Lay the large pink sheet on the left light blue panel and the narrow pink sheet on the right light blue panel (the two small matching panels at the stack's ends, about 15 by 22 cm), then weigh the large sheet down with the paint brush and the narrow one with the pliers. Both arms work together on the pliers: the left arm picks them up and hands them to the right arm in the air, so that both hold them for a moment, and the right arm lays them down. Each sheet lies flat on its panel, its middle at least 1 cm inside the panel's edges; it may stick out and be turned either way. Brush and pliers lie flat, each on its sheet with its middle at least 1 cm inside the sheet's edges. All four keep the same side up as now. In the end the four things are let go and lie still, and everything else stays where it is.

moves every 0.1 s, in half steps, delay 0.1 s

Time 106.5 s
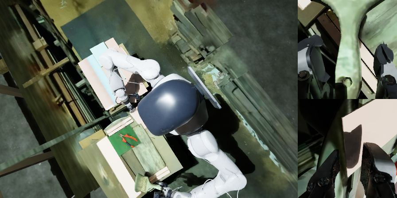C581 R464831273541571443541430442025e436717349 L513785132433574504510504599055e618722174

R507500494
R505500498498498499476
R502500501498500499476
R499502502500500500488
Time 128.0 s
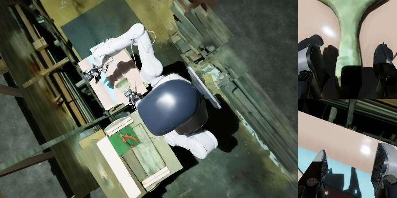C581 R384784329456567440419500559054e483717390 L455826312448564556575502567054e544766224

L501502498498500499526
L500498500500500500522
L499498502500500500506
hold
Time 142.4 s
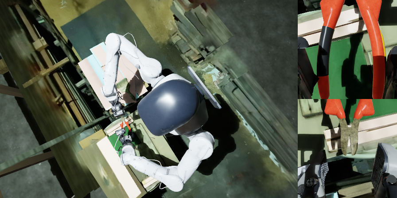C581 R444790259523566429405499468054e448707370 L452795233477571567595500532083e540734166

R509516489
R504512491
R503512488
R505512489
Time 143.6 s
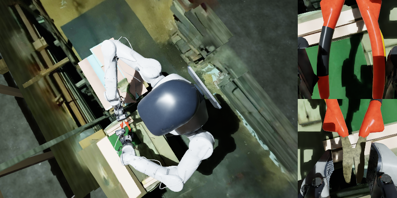C581 R447797253523567430405500468033e441708361 L452795233477571567595500532083e540734166

R502498501499500497475
R502498501499500497475
R502498501500500500475
hold
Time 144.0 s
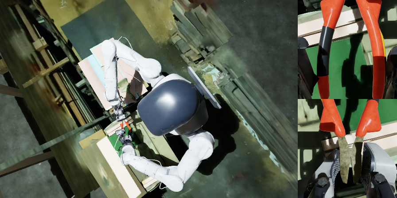C581 R446797253523567429405500469026e441708361 L452795233477571567595500532083e540734166

hold
hold
hold
L499502497500500500530
L499502497500500500530
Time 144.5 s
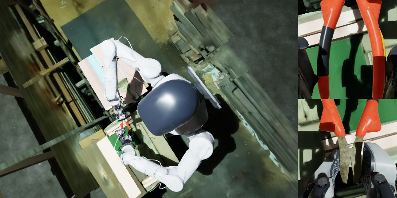C581 R446797253523567430405499469026e442708362 L452795233477571567595500532085e539734166

L501502498500500500526
R496498498 L505502504500502500508
R496498498 L505504504
R496498498 L506504505
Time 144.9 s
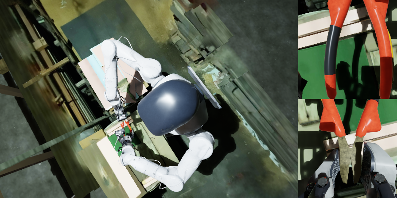C581 R447797253523567430405500469026e442708362 L451795232476571567594501533112e540734166

L506504505
L506504505
L510484491
L515464481
R490494522 L515454472
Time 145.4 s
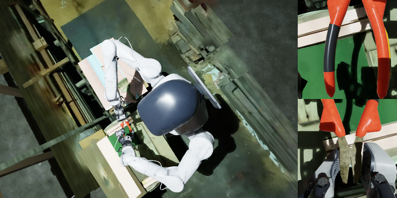C581 R447797253523567430405500469026e442708362 L452793231476570567594500533112e540732165

R481488546 L518456471e510456472
R475488557500508500490 L520464456e518454471
R472488553498514499490 L526474442
R484492537499510497490 L522486460
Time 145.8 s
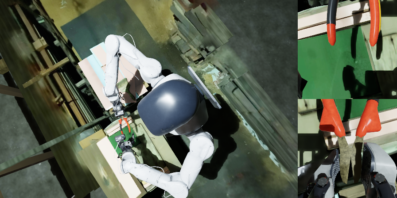C581 R443795262521567429404500472026e448708370 L454783222476570567594501533112e544725159

R477494536500518500490 L522486461
R468494547500526500490 L526480450
R472496542501522498490 L519484452e519466482
R473494541500524500490 L519486454e507432479
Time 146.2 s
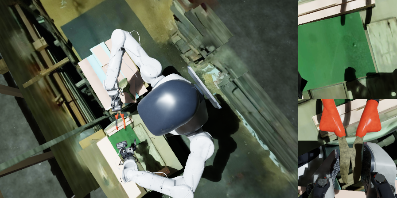C581 R437794270511567427401500486026e458709379 L457779213476570567594501533112e549720156

R466492546500530500490 L528488442
R471494540498524499490 L523492443495500496500
R469492541498526499490 L515500472
R462490551500532500490 L511506494
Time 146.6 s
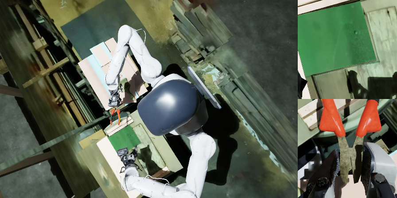C581 R430793279497567426400500504026e467710385 L460776203475570567594501533112e550707152

R471492540500524500490e536492518 L510508502e493478501
R472492538499524502490e531488514 L510506502e491474500
R469496550500530500490 L507508499
R477500542501522498490 L504508500
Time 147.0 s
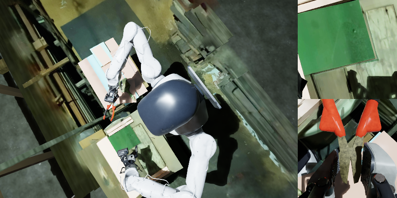C581 R423791288481567428403500525026e476710389 L461775203476570567595501533112e549704152

R473496541500522500490 L505508502
R464494552500530500490 L506506501e490478502
R472496542500524500490 L506506501e490474502
R472494538500524500490 L507508499
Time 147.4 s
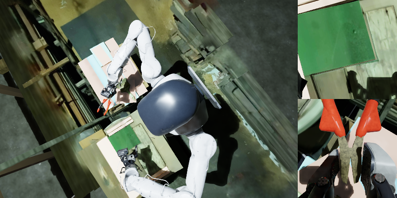C581 R416790298468567433410500543026e484709392 L461775203476570567594501533112e548702152

R464492547498530499490 L506508501
R471494540500522500490 L505506502
R472496542500524500490e514488504 L505506502e489480504
R464494552500532500490e516488503 L505506502e488474503
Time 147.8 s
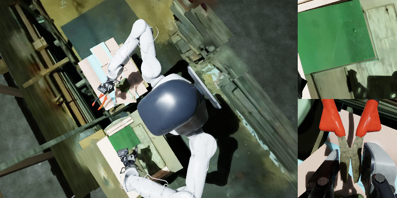C581 R410789307456567440419500559026e489709393 L460775203476570567595501533112e548700153

R478498540502522501490 L507508499
R479500541500522500490 L506508501
R474502554500532500490 L506508501
R480502539500522500490 L506506501e491482505
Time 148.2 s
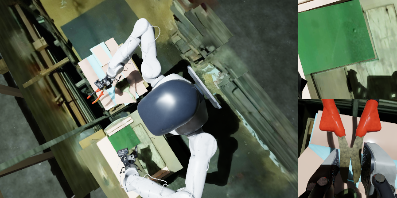C581 R403788317445567451433500575026e492708393 L461776203477571567595501532112e546696153

R486504537500522500490 L506506501e489476506
R477506556500534500490 L507508499
R479508567499538502490 L506508501
R480510564499538502490e506498501 L505506502
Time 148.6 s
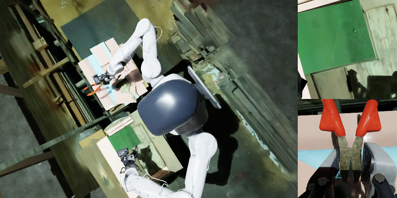C581 R399789328435567464452500588026e495709394 L461776203477571567595501532112e545694154

R486516566500538500490e502498501 L505506502e490482507
R491520564500536500490 L506506501e488478508
R493522565500536500490 L507508499
R493522565502538501490 L506508501
